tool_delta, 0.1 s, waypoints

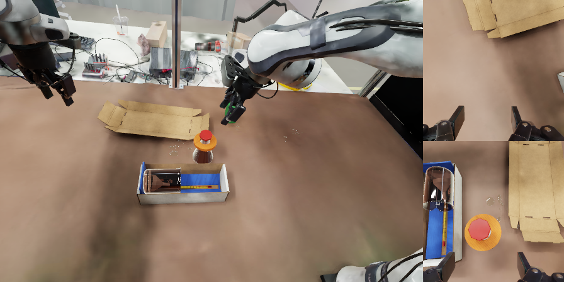R 102 484 528, -38 92 -2, -1 2 100, 80. L -386 436 478, 0 100 0, 95 0 -32, 64. Camera 717, 10 76 64, 99 -13 0

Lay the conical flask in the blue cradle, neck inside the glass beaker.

R491499503506505482501 L501500500500501500501
